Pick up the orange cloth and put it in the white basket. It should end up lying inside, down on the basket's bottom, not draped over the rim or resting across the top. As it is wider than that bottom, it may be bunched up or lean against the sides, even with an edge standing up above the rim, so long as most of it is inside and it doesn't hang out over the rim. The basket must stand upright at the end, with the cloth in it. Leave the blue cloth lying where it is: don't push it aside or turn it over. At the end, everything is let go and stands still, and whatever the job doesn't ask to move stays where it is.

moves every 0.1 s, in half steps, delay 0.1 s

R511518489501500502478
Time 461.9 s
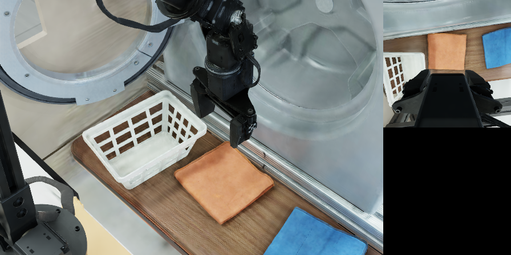C549 R506612353508600502436503577056

R525534472497504505478
R536566459496504507487
R545590446496508509500
R532586452494510510500
R516572462494510510500
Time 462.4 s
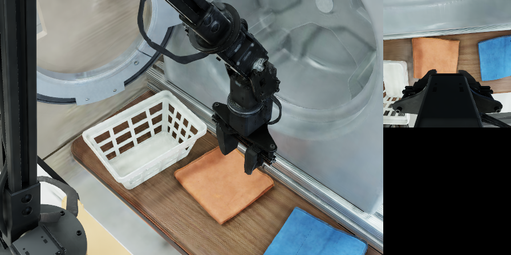C549 R514627347506600501433503574035

R506544477496506509500
R505528482496506509500
R507510488499506504500
R505504488499508502500
R507498494501506502500
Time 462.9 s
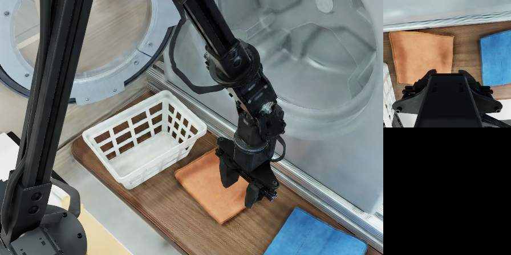C549 R513634345501600499432502574035

R504498493501506502500
R504496493501506502500
R506498492501506502500
R506498492501508502500
R506498492501508502500
R504498493501508502500
R506498492501508502500
R506498492501506502500
R504498493501506502500
R504496493501506502500
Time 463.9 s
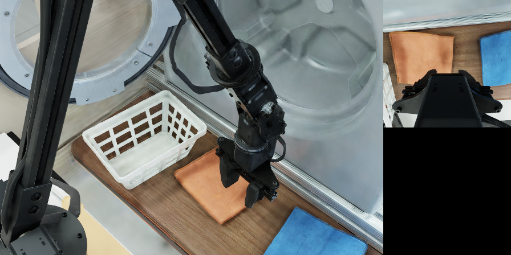C549 R513634345501600499432502574035

R509512493500508500500
R510524497500506500500
R509530495499506502500
R512528497499508502500
R510522499501506502500
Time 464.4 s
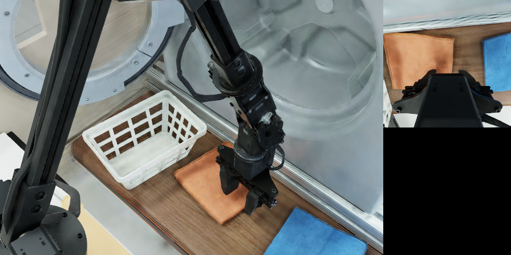C549 R514640345501600498433502574035

R510518499501506502500
R510510497501506502465
R510506497500508500465
R507506494500508500479
R499508498499504502492
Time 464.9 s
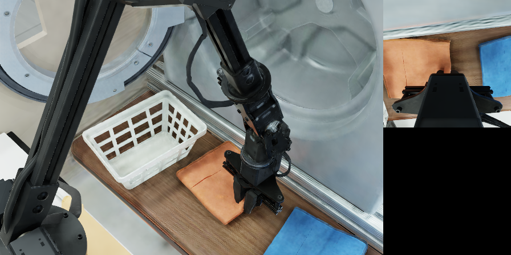C549 R516641344502600499434502575009

R499508498499504502492
R500506500501504502492
R499506498
R499506498
R502506499
R501506498
R501506498
R502506499
R499506498
R499506498
R501506498
R501506498
R499506498
R499506498
R499506498
R501504498
R495484504
R489464511
R477432529
R468406550502504501492
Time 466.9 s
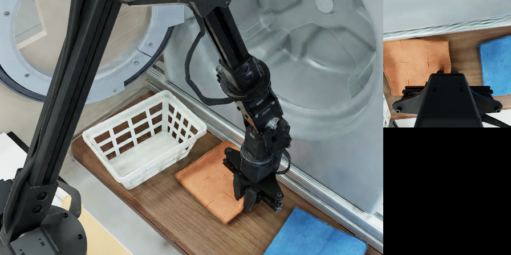C549 R515636346501600499436501577009

R461402567509500504492
R452408572512500507492
R454406552515504508492
R456400529517502510492
R456394500520504511492
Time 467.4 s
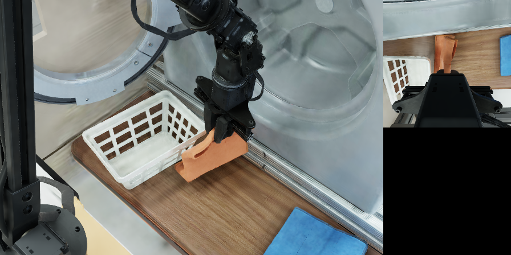C549 R504615358495600506436492576009

R453390480520504513492
R443404495518502514492
R433422515516502514492
R436460524514502513492
R437488526513500511492
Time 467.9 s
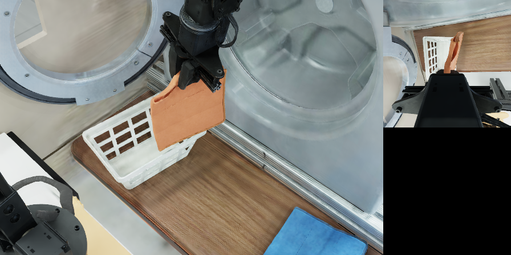C549 R492594360486597522438474574009

R452504515509500510492
R467504507507502509492
R484498502504502505492
R489496499
R493496498
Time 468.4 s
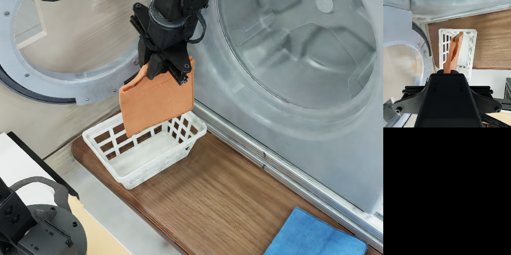C549 R485596362481595525440469573009

R493496498
R493496498
R494494500
R493494498
R493494498
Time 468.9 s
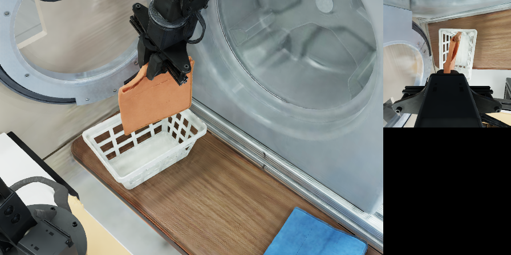C549 R485596362481595525440469573009

R494494500
R493496498
R493496498
R494496500
R494496500
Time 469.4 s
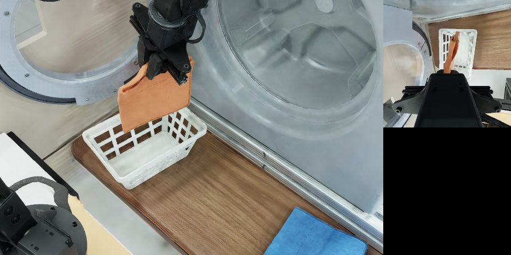C549 R485596362481595525439469573009

R495514497
R497532497
R498554486
R505570480497502505492
R506568477495504505492
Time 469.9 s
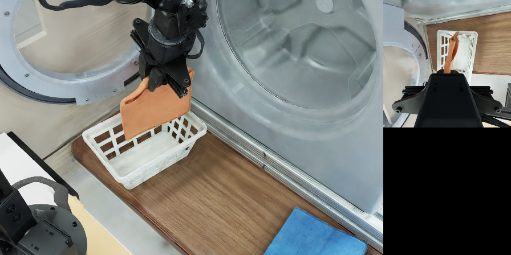C549 R485605362482595527437468571009

R507560481495504505492
R502550491497506505492
R494544502497506505492
R490540507497504505492
R486540508
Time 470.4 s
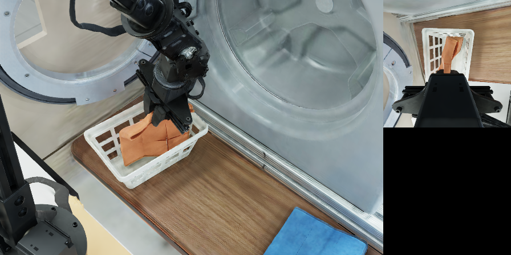C549 R486617362482595526440468573009

R485538506
R485536504
R488528501
R489520497
R493508498
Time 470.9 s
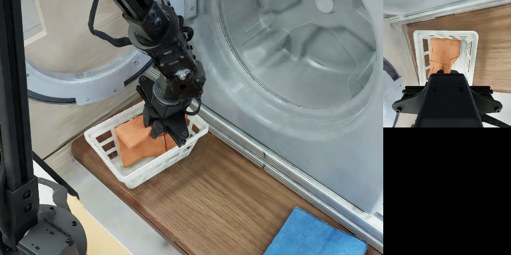C549 R485625363482595526440468573009

R493502498
R493500498
R493500498
R493500498
R493500498
R493500498
R493500498
R493500498
R493500498
R493500498
R493500498
R493500498
R493500498501500504518
R493500498501500504518
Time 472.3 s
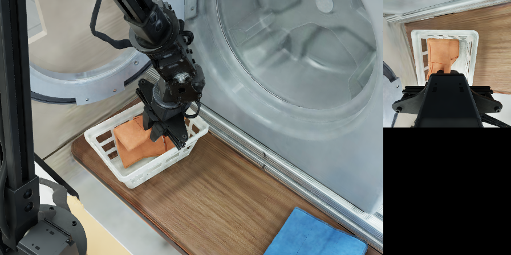C549 R484625363481595526440468573011

R493498498499502504514
R495498497
R495500497
R495500497
R495498497
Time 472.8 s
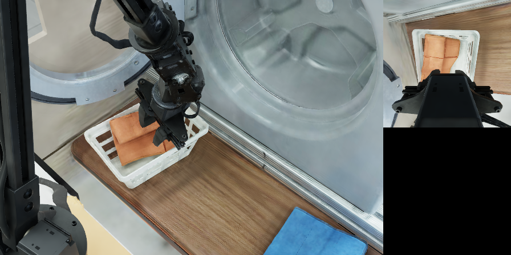C549 R484625363481595527439468573025

R500476492
R504454486
R524434466498502499500
R542428449495504495500
R552444442492510492531
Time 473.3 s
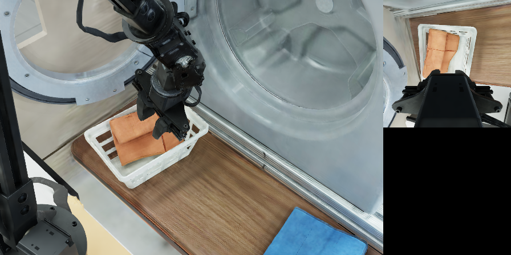C549 R487616358483596523435472571025

R549464445487510489531
R533480462487508491519
R522486473488508493500
R512490484493508496500
R506492492498508501500
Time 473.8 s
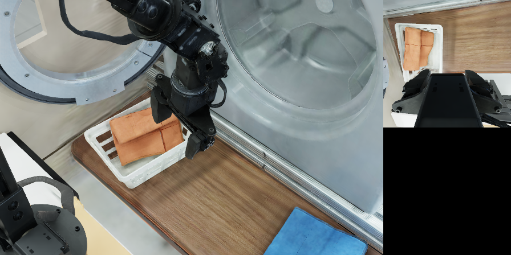C549 R493612350491599513435484574055

R505494495501506502500
R503494495501506502500
R503494495501506502500
R505494496501506502500
R505494495501506502500
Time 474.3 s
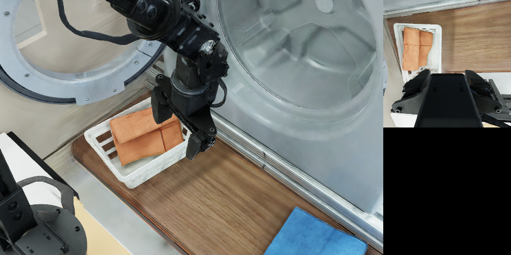C549 R493612350491599513435484574055

R505494495501506502500
R505494495501506502500
R505492496501506502500
R505494495501508502500
R505494495501506502500
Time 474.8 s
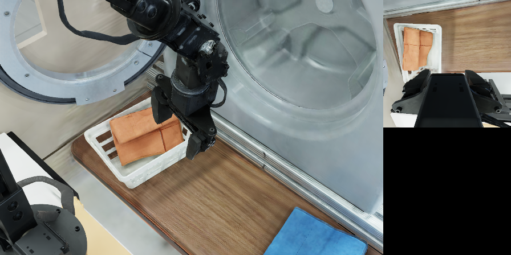C549 R493612350491599513435484574055

R503494495501506502500
R505494495501506502500
R505494495501506502500
R505494495501506502500
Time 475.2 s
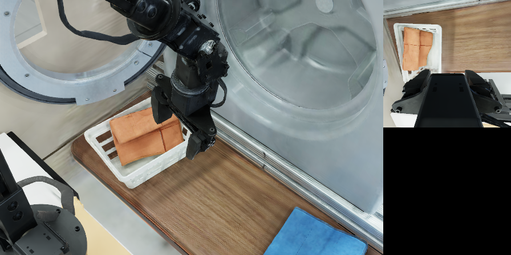C549 R493612350491599513435484574055

R505494495501508502500
R505494495501508502500
R505494496501506502500
R505494496501506502500
R505494495501506502500
R503494495501506502500
R503494495501506502500
R505494495501506502500
done
